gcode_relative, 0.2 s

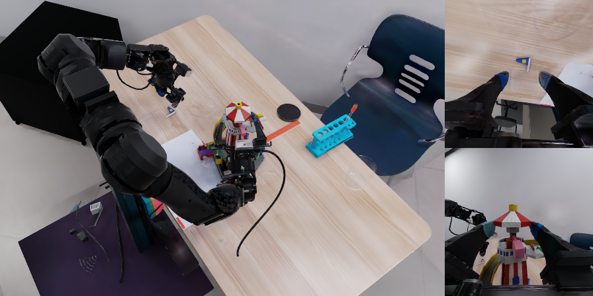R 335 -28 252, 42 74 53, 87 -49 -1, 66. L 278 280 58, 2 4 -100, 14 -99 -4, 56. Camera -98 -572 1094, 33 47 -82, 83 -56 1

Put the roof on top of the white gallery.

T1 G91 G1 X0.5 Y0.0 Z-0.7 A-0.4 B0.1 C-0.4 S78.3
T2 G91 G1 X0.0 Y0.0 Z0.0 A0.0 B0.0 C0.0 S57.7
